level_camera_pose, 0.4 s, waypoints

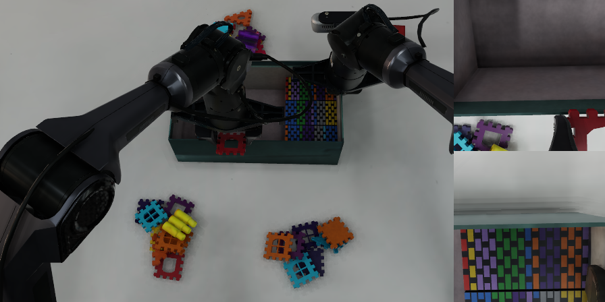R 130 779 455, 2 97 23, 100 0 -6, 2. L -54 738 350, -1 100 -1, 100 1 -5, 47. Camera 856, -8 91 40, 100 8 0
R533695364502597523600500494002 L486684337499600499600501495047

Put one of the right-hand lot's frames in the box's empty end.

R533695364502597523600500494000 L486686361503599510600498494035
